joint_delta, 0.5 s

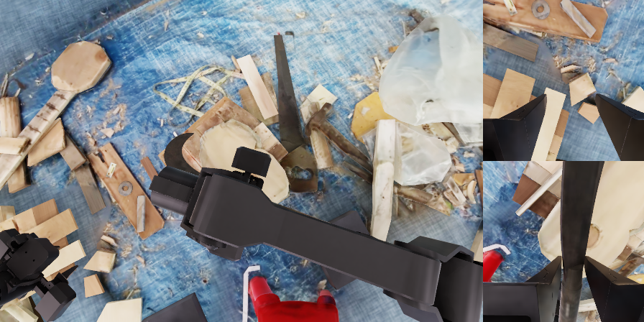R joints 45 96 85 -83 8 -1, 218 -52 197, 5 -16 -99, 71 -69 15, 21. L joints 31 99 74 -67 14 99, 278 348 134, 9 -24 -97, -92 -38 1, 56. Camera 203 -36 719, 16 -9 -98, -45 -90 0

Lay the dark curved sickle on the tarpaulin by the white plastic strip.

R773510479527530521479 L500500500500500500501
